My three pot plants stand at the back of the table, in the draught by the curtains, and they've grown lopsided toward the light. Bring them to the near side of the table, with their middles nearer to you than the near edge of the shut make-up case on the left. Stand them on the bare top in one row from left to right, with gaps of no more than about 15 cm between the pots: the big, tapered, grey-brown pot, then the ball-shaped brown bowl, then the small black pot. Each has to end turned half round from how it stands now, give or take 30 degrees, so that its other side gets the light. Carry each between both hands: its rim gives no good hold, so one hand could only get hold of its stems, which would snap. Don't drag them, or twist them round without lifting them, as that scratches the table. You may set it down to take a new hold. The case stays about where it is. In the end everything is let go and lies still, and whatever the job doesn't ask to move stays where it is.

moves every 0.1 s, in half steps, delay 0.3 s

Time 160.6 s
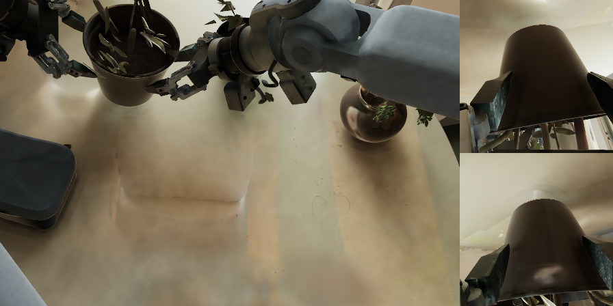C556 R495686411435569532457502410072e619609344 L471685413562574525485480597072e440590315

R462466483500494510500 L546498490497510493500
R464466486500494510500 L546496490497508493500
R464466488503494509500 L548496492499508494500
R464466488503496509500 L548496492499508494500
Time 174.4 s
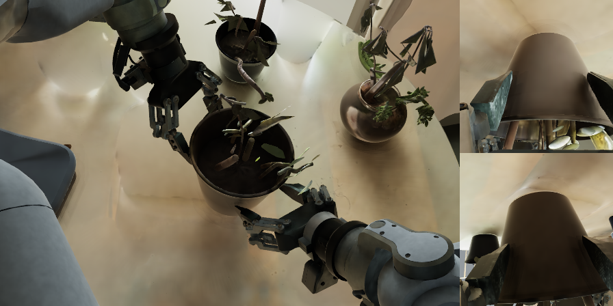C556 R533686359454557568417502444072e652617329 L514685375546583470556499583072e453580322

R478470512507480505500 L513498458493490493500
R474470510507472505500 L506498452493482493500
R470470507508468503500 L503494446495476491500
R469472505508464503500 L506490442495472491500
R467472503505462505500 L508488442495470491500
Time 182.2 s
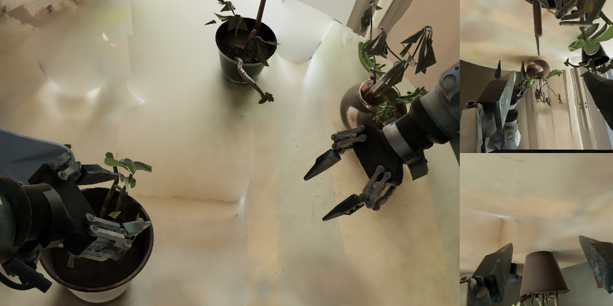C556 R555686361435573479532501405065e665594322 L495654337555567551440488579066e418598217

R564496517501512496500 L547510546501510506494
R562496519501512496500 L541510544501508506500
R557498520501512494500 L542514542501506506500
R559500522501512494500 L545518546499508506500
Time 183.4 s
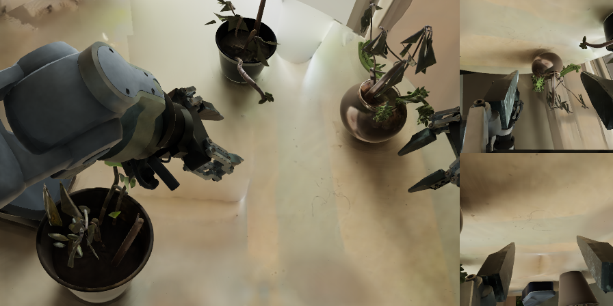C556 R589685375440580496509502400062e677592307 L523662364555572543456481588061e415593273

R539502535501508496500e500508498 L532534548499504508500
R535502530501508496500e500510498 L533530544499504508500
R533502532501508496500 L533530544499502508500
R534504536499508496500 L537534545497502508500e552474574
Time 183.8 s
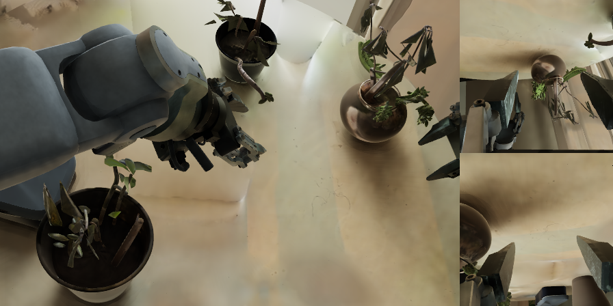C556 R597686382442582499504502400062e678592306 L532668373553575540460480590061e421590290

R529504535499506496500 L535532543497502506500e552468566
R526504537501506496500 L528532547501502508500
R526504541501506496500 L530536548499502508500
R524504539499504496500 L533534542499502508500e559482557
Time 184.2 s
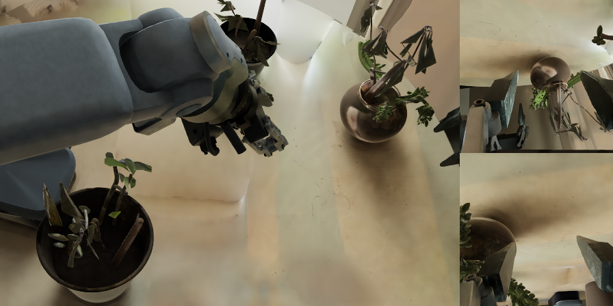C556 R604686389445583502499502400062e677593308 L540674381551578537464480591061e431587304

R521506542499504496500 L531536544497500508500e566476556
R521508546499506496500 L531536546498502510500
R519506542499504496500 L527532545499502508500
R512504524 L514520527
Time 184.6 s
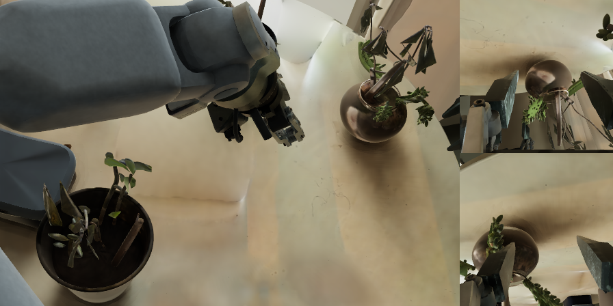C556 R608687397447585504496502400062e673593312 L548681389548581535466480592061e442585316

R511504520500502498500 L508516522499500504500e537482520
R511504520498502498500 L515518521499500506500e545476524
R509504520498502498500 L514516523501500506500
R505504517 L507512521
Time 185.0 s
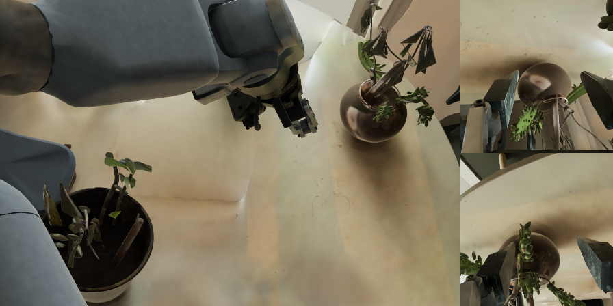C556 R611688404449586505493502400062e670594317 L553686395546583533468481593061e452584323

R504504513500502498500 L504512515499500504500
R504502511 L506512511e528486513
R503502505 L503506507e523482508
R505502505 L498504510
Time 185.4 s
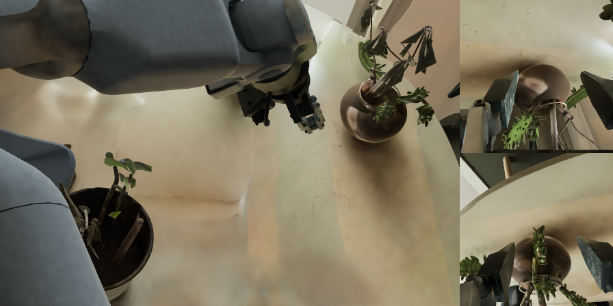C556 R612688408450587506492502400062e667594319 L556688398543584533469480593061e458582326

R505502507 L502506511
R504502511498500498500 L509508510500500502500
R503502507 L505508507
L501504504
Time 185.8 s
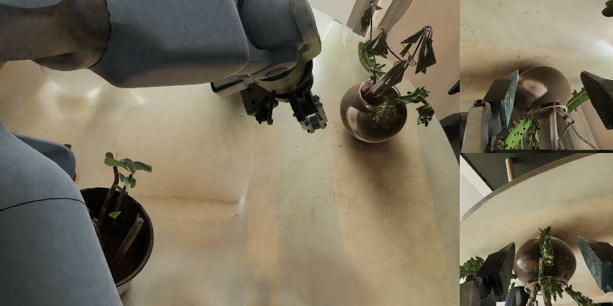C556 R613688410451587506492503400062e666594320 L557689400543584533469479593061e462581328

R502502498 L498502502
R502502498
R501504496
hold
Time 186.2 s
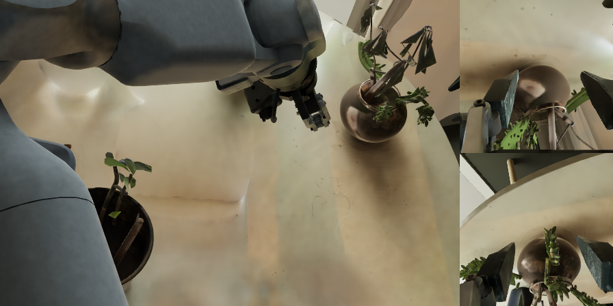C556 R613688411451587506492503400062e665595321 L558690401542584533469479593061e464581329

hold
hold
hold
R478518496 L515518505
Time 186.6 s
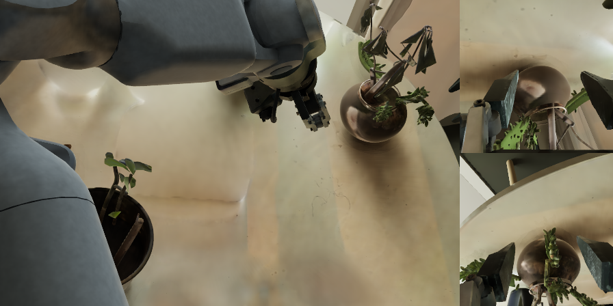C556 R613689411451587506492502400062e665595322 L558690401542585533469479593061e465582329

R456534495 L531534509500502502500
R440544494 L544544514
R437546499 L549544524
R451536500 L539534523
R461524502 L529522519
R467518505 L527516519
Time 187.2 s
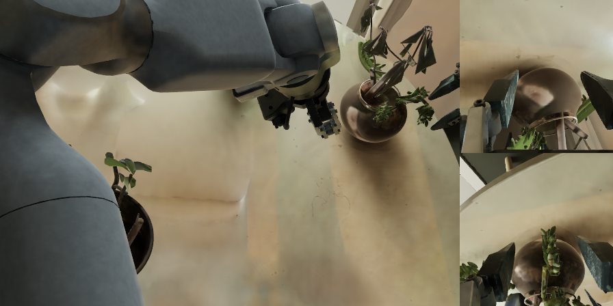C556 R604697410452587506492502400062e662597324 L566698403541585532471480593061e472586332

R469514505 L526512513
R477508504 L523508508
R479500503499500504500 L522498504499500496500
R476494500 L523492498499502494500e498516500
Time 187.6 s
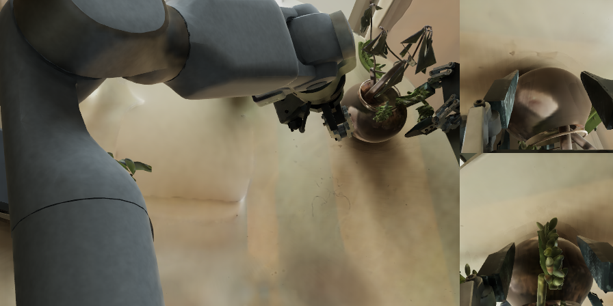C556 R597701410452587505493502400062e659600327 L572703406541585532470479593061e478591335

R468490497501498506500 L530488493499504494500e494516499
R460486495501496508500 L538484490499504492500
R457474493501494508500 L542472489500504490500
R452464494500494510500 L547462488502506490500
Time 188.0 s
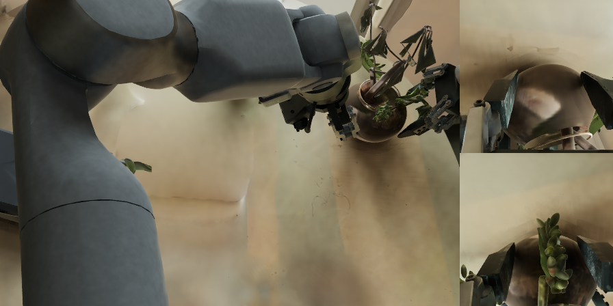C556 R596702411451587506491502400062e658600327 L573703407541585532470480593061e480593335

R453444492501494508500 L545442487502506490500
R454428494501494508500 L545426487502506490500
R454442494501492508500 L544440489502506490500
R457466493501492508500 L547464488502506490500
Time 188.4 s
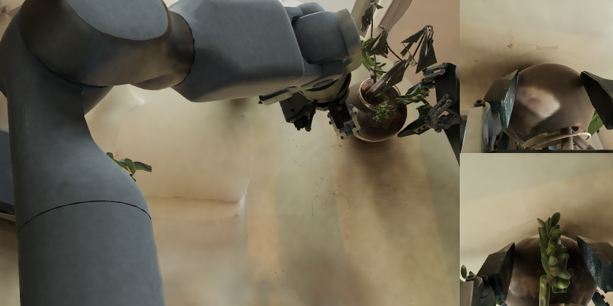C556 R596699410451587506490501400062e659600327 L573701407542585532470480593061e478593335

R455480488499492508500 L545478483499506492500
R455480488501492508500 L545478483499506492500
R457480491501494508500 L545478485499506492500
R457480491501494508500 L545478485501506492500
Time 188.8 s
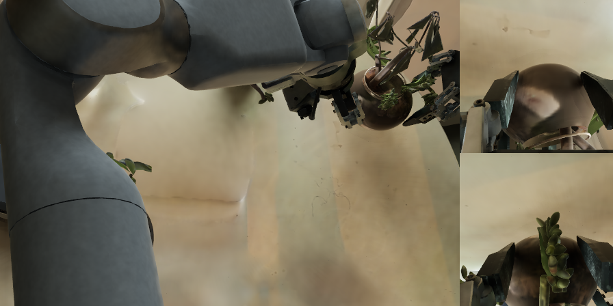C556 R595695411451587506491502400062e660597326 L573696407542585532469480593061e477590334

R457480493501492508500 L547478486502506490500
R457480493501492508500 L547478486502508490500
R457480493501494508500 L545478485500508490500
R455480492501494508500 L545478485500506490500
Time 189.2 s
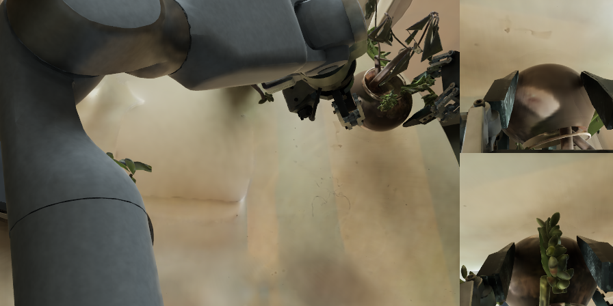C556 R595695411451587506491502400062e660597326 L573696407542585532469480593061e477590334

R455480492501492508500 L545476487501506492500
R455480490501492508500 L545476487501506492500
R455480490501494508500 L545478487501506492500
R455480490499494508500 L545478487501506492500
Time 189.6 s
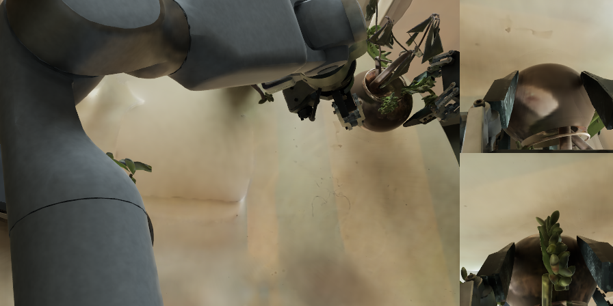C556 R595694411451587506491502400062e660597326 L573696407542585532469480593061e477590334

R455480490499492508500 L545478487502506490500
R455480490501492508500 L545478487502506490500
R455480492501492508500 L545476487501506492500
R450480485501496508500 L543476483501510492500
R447480479501500508500 L542476479500514490500
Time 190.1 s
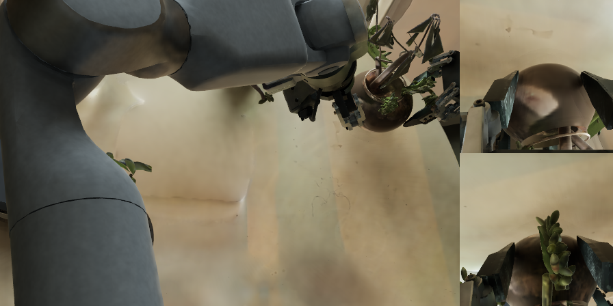C556 R596694411451587506491502400062e660597326 L573696407542585532469480593061e477590334

R440476461501508508500 L534478467500524490500
R433472452500516510500 L527476460502532490500
R429470439500522512500 L523478449499538492500
R428470433502526511500 L521482439499540492500
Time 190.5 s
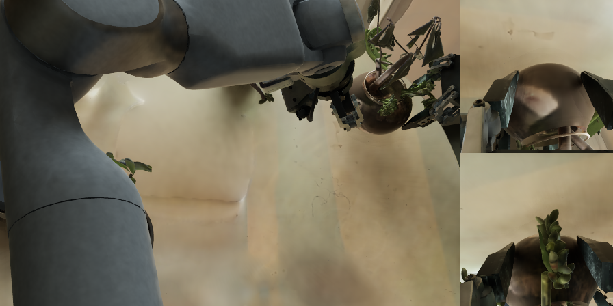C556 R594695408452587509484502401062e664597323 L572696406544585529475480595061e476589334

R429470429504526511500 L520486432497542491500e477498492
R429470429504524511500 L521488426495542491500e479502494
R436470436504524511500 L525490427495540491500
R437470443504524511500 L523490427497540493500
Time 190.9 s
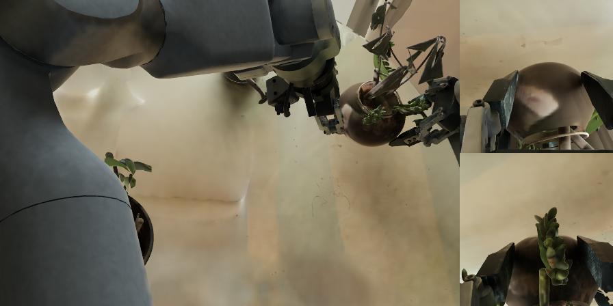C556 R589695397454586521461502408063e672598313 L566695400549585519498479598061e472586332

R438468445507524509500 L523490425495538493500
R442468450507524507500e511496486 L521492422495538493500
R443470452507526507500e503492494 L522494420495540493500
R447470456509526508500 L522494420495540493500e494510499
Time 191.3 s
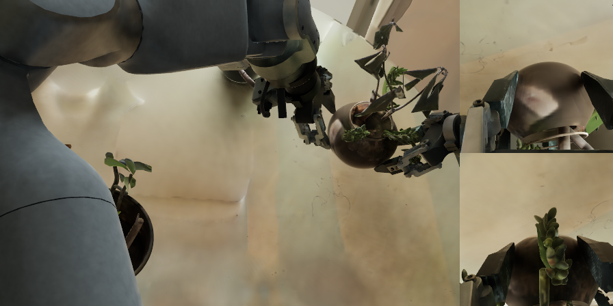C556 R584695384460586532440502420063e678601305 L563695392553585507520479596061e469585331

R448468459509528506500 L520494418495542493500e494512499
R450468461507532505500 L520494416493542493500
R449468467509532506500 L516496419493542495500
R450470471509532506500 L516498419495542495500
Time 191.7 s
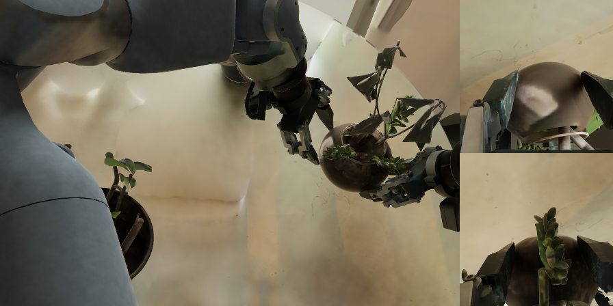C556 R578695370469586540424502435063e678602305 L560695383553585495543479588061e467585331

R452472472509532506500 L516502418494544497500
R452472474509534506500 L514502415494544497500
R453476478507532505500 L514506417494542497500
R454480484507528507500 L512510419492540497500e505530505
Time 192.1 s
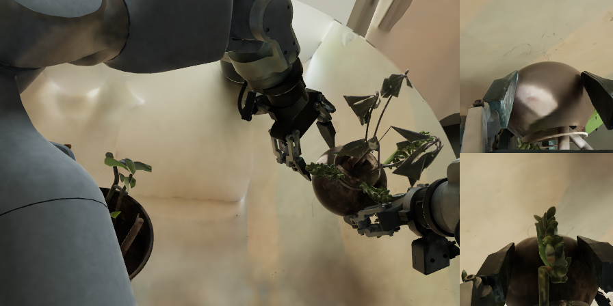C556 R572695358480587546410502457063e673607311 L557694375550585482562479575061e467585331

R466480506509514506500 L515508436492526497500e498536502
R473486514509510506500e466500531 L518512440490520496500
R475488514509516506500e459498538 L521514439493522495500
R481486517510510502500 L522510443493520495500
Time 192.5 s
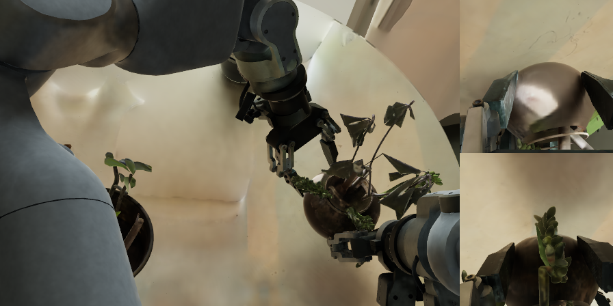C556 R567696348489587548404502474063e663614320 L555696369545585473576479561062e468587331

R482490525510506504500 L521514449492514497500e500530502
R483496528510506504500 L521520451494514497500e500536502
R486494532510504504500e481484519 L524516451493512495500
R488492534510502504500e486472520 L521512457493510495500
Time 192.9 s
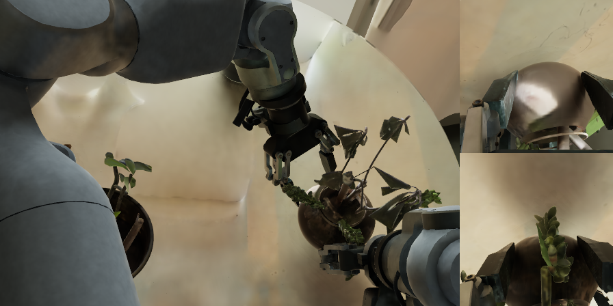C556 R564698344492587548402501481063e658615325 L555698366542585469581480555062e468591332

R489490539511502504500 L522508465495508495500
R490490537510502504500 L522508465495508495500
R492490533508500503500 L520508467495508495500
R493492529508500501500e490476512 L517508470494506497500
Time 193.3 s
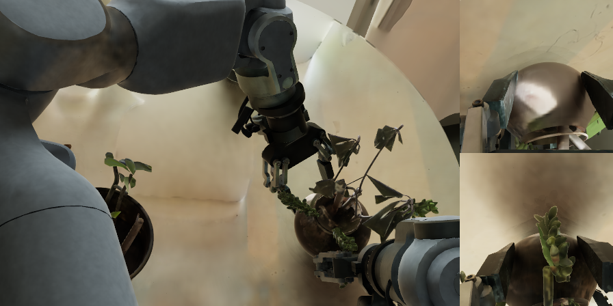C556 R564701343492587548402501482063e656614327 L555701365542585469582480554062e468594332

R494494525508500501500e487472516 L515508470494506497500
R494490525508500501500 L513506470494506497500
R493486527506502503500 L513504470496506497500
R491486527506502503500 L513502470496506497500
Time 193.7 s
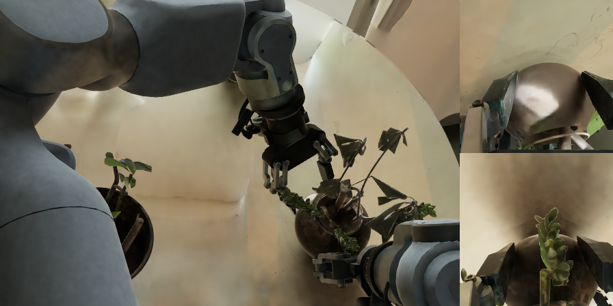C556 R564702343493587548402501482063e655612328 L555702365542585469581480554062e468595332

R492486525506500503500 L513502470494506497500
R492486525508500503500 L511502469494506499500
R491486527508502503500 L511502469494508499500
R492488525506502503500 L513502470496508497500
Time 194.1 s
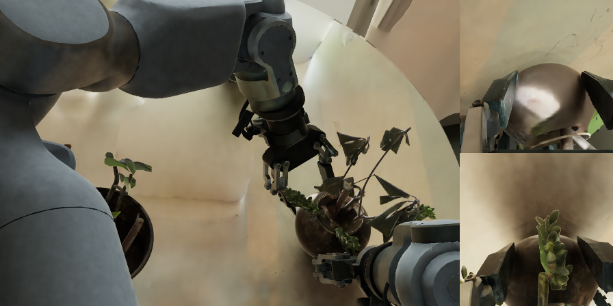C556 R564702343493587548402501482063e654611329 L555703365542585469581479554062e468595332

R492488525506500503500 L513502470496506497500
R494486525506500503500 L513500470494506497500
R492486525508500503500 L513500470494506497500
R492486525508502503500 L513500470494506497500
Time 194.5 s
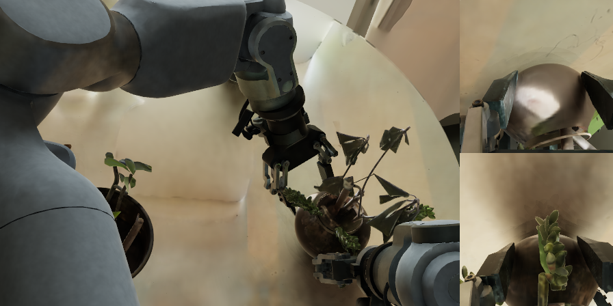C556 R564702344492587548402501482063e654611329 L555703365542585469582479554062e469595332

R492486525506502501500 L513500470494506497500
R492486525506500501500 L513500470494506497500
R496492513504500503500 L506500487498504500500
R500498502500500502500 L500500502500502500500
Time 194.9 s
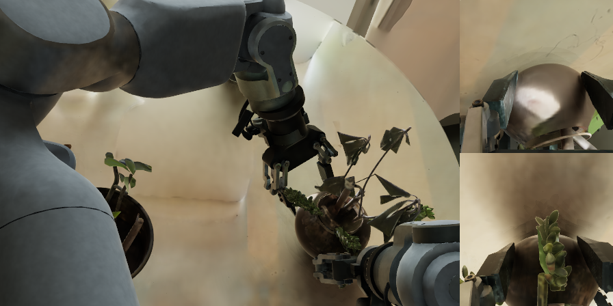C556 R564702343493587548402501483063e654611329 L555703365542585469581480554062e469595332

R500488488 L492492513
R503480472e490476512 L482482521
R498490473498492500500e492466513 L478480521500494500500
R495502483496482497500 L478480512500488500500
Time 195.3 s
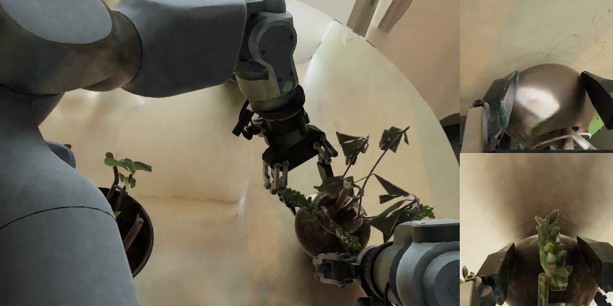C556 R564701343492587548402501482062e654610329 L554703365542585468582480553061e468595332

R499510484494474497500 L467474501498480500500
R502514476492466497500 L463466494498474500500
R510512475494464497500 L459462489498474500500
R516508478497464495500 L465460482496474499500
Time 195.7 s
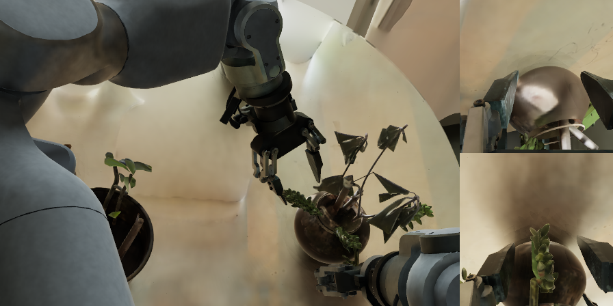C556 R563701338487589544404501471062e656605329 L549699368544585471577481561061e463592329

R523504482497464495500 L467460478496472499500
R524500488498464498500 L468460474496472499500
R529496495500464498500 L473460469496472499500
R533494495500464498500 L477460466496472499500
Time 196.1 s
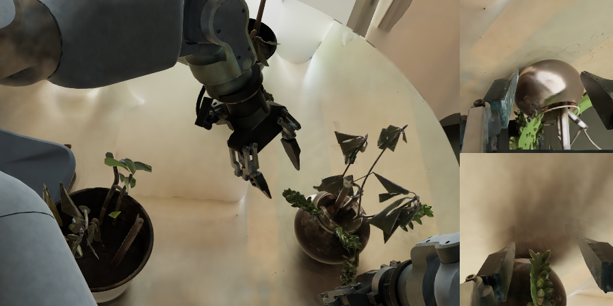C556 R565703333477591536417501445062e663600323 L541691367549584480561483577061e450587322

R536488502502464500500 L482460462496472499500
R535486508502466500500 L486460461496472501500e458466448
R538484517502468500494 L491462458496472501495e462468451
R537480522504466503494 L493464458498472500495
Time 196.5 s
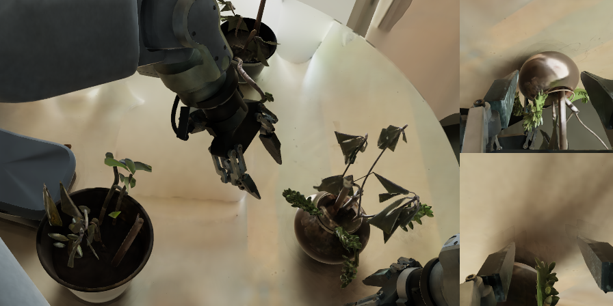C556 R569702331467590528437501422062e674593312 L535683361553584489542485590061e439581311

R538478529504466503494 L497468459496472499495
R537476533504466501500e519468459 L503470458496472499500
R534474540504468501500e509466473 L507474461498472500500
R531472542504466503500 L511476461498472500500
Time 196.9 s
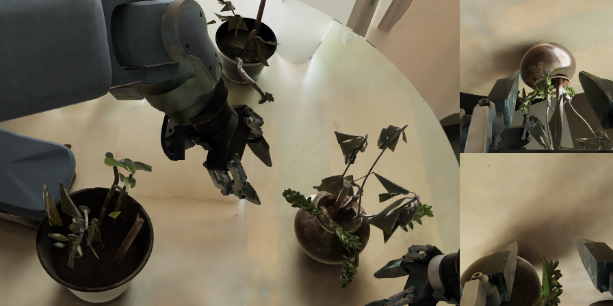C556 R575698333459589518462501408056e682588299 L533676354554584499520489597056e430577301

R530474548504466503500 L515482462496472499500
R528474551504466503500 L514486464496472499500
R524474553504466503495 L516494468498474498495e493488483
R523476555504466501495 L518498468498474498495e498482489
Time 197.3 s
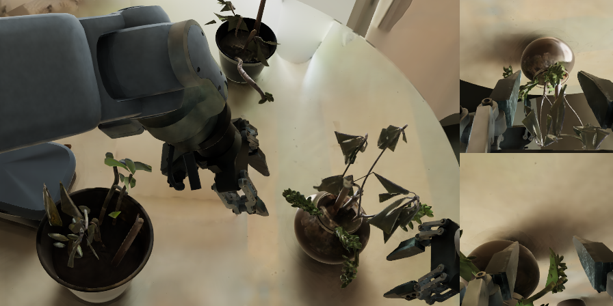C556 R580693338453588506489501401055e683583295 L534672348552585509496491600055e425576293

R519480558502464500500 L511508469498472500500
R514482559502464500500 L515512472498474500500
R511486565504464501500 L519520473496474497500e510494514
R506490560502464500500 L520524477499472496500e516484523
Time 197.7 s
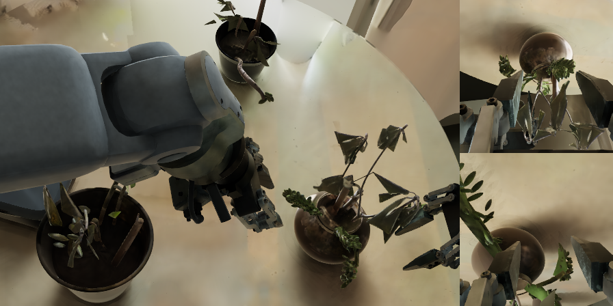C556 R583689347451587493517502401051e679578301 L536672344550584520474492596051e424575291

R501494563500464500500 L514534478498472498500
R496498562502464500500 L516540476498472498500
R487508563502464498500 L520546477499472496500e528516547
R482512558500462498500 L526550478497472493500e535522557
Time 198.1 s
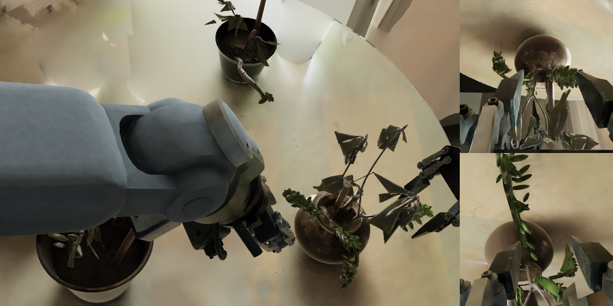C556 R584686357453586480544503410050e669575313 L540677341546584530453494588051e426576295

R475520553500464498500 L521556481497472495500
R474524544502472498500 L521552481499474496500
R479522531500478498500e451530538 L519540483499480496500
R482520521500484498500e463530528 L521530485499486496500
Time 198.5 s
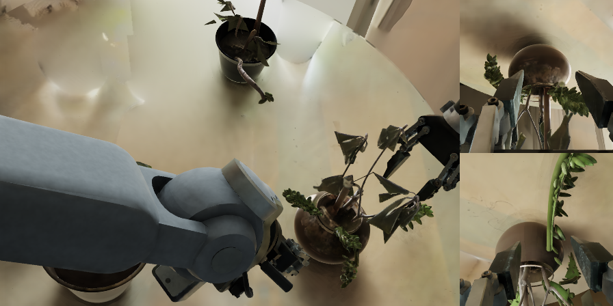C556 R580688368461586468567503426050e656576327 L544687340541582540433497575051e432582304

R479520515502488500500 L517524493499488496500
R484516509500488500500 L515522496498488498500
R488512508500490500500 L510516502500490498500
R488510508500494500500 L510512500500494498500
